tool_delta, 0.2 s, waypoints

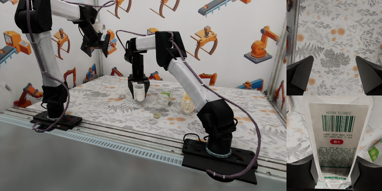R -20 317 873, 2 100 9, 100 -3 9, 54. L -250 135 1041, 17 68 71, 97 0 -23, 93. Camera 358, 0 34 94, 100 0 0

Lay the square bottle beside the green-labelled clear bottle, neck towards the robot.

R530521496496515544497 L500500500500500500501
